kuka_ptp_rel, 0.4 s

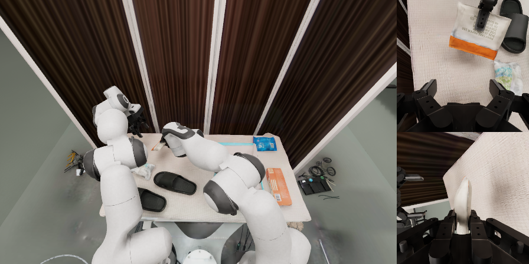R joints 46 38 -5 -94 90 158 -60, 595 285 159, 29 71 -64, -24 -59 -77, 15. L joints 21 48 3 -63 -23 89 79, 658 419 178, -17 -47 -87, -98 15 11, 85. Camera -61 52 1060, 65 1 -76, 6 -100 3

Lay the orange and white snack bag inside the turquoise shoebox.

R: PTP_REL {A1 -2.04, A2 -8.52, A3 -0.35, A4 -11.16, A5 0.25, A6 -3.25, A7 -5.28}
R: GRIP(15.2)
L: PTP_REL {A1 -1.28, A2 -4.49, A3 1.47, A4 -5.60, A5 -3.44, A6 1.29, A7 -14.45}
